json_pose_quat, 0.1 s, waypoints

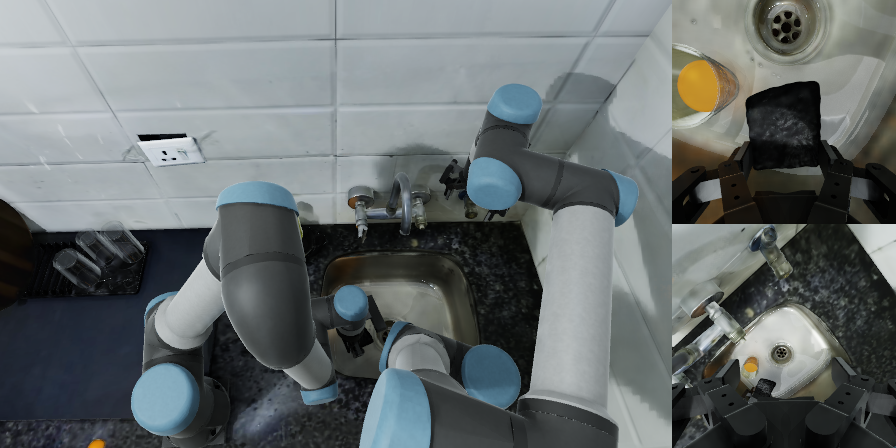R 332 -316 312, 1 -2 -100, -66 -75 1, 85. L 177 -60 -105, -2 -1 -100, -95 -31 2, 57. Camera -137 -1 1042, 52 -3 -86, -6 -100 0
{"right": {"position": [0.332, -0.316, 0.312], "rotation": [0.009, 0.936, -0.353, 0.006], "gripper": 0.085}, "left": {"position": [0.177, -0.060, -0.105], "rotation": [0.009, 0.808, -0.589, -0.003], "gripper": 0.057}}

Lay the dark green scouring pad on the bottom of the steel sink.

{"left": {"position": [0.168, -0.062, -0.163], "rotation": [-0.025, 0.867, -0.496, -0.027], "gripper": 0.047}}
